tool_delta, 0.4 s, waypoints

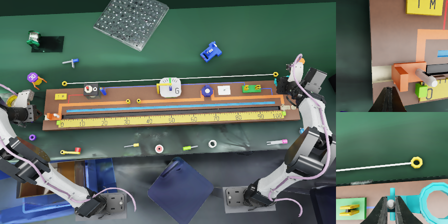R 484 974 416, -11 74 66, 99 15 0, 7. L -553 994 270, 23 94 27, 97 -25 4, 0. Camera 1084, 0 96 27, 100 0 0

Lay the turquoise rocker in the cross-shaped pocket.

R428538451494490491493 L500500500
